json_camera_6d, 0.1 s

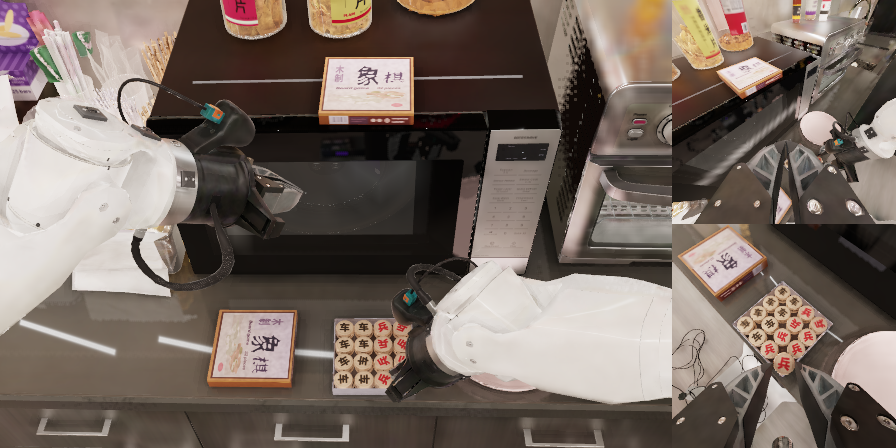R 95 190 889, -24 37 90, 73 -55 42, 24. L -43 -35 723, 62 0 79, 66 55 -52, 0. Camera 847, -5 -65 -75
{"right": {"position": [0.095, 0.190, 0.889], "rotation": [-0.647, -0.749, 0.143, 0.725, -0.546, 0.419], "gripper": 0.024}, "left": {"position": [-0.043, -0.035, 0.723], "rotation": [0.432, -0.837, -0.337, 0.656, 0.548, -0.519], "gripper": 0.000}}

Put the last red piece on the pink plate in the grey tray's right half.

{"right": {"position": [0.094, 0.194, 0.894], "rotation": [-0.646, -0.750, 0.142, 0.725, -0.546, 0.419], "gripper": 0.021}, "left": {"position": [-0.047, -0.089, 0.739], "rotation": [0.405, -0.838, -0.366, 0.663, 0.545, -0.514], "gripper": 0.000}}
